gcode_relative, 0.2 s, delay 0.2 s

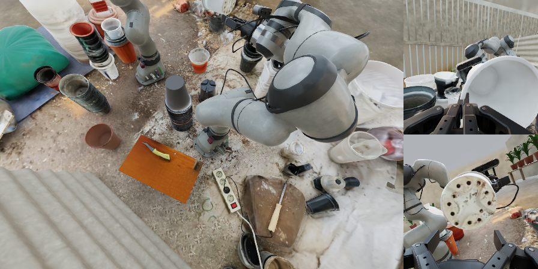R 322 -4 411, -5 100 0, 91 5 -41, 88. L 404 128 452, -16 -99 0, -99 16 2, 4. Camera -281 -524 863, 23 28 -93, 76 -64 0

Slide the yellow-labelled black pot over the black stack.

T1 G91 G1 X-0.5 Y-12.6 Z-2.3 A-3.8 B-0.5 C3.6 S88.2
T2 G91 G1 X-6.2 Y5.2 Z-18.9 A8.1 B0.4 C0.4 S0.1
